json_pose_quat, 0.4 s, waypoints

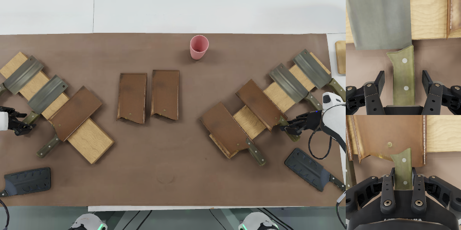R 480 -484 57, -9 36 -93, 55 -76 -35, 34. L 514 629 33, 9 -10 -99, -72 -69 0, 63. Camera 436 -8 860, 12 0 -99, -1 -100 0
{"right": {"position": [0.480, -0.484, 0.057], "rotation": [0.188, -0.937, -0.292, -0.012], "gripper": 0.034}, "left": {"position": [0.514, 0.629, 0.033], "rotation": [0.028, 0.917, -0.393, 0.061], "gripper": 0.063}}

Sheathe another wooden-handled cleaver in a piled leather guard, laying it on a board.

{"right": {"position": [0.475, -0.480, 0.046], "rotation": [0.060, -0.951, -0.300, -0.049], "gripper": 0.000}}
